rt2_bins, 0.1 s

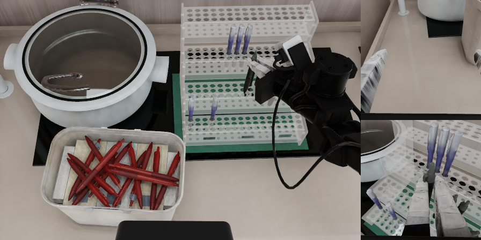R 501 -157 250, 80 55 -22, 57 -82 1, 9. L 130 333 154, 99 3 -10, 2 -100 -6, 101. Camera -1 -4 854, 52 -1 -86, 0 -100 2

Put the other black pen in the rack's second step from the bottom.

0 128 128 124 128 128 128 255 128 128 128 128 128 128 0
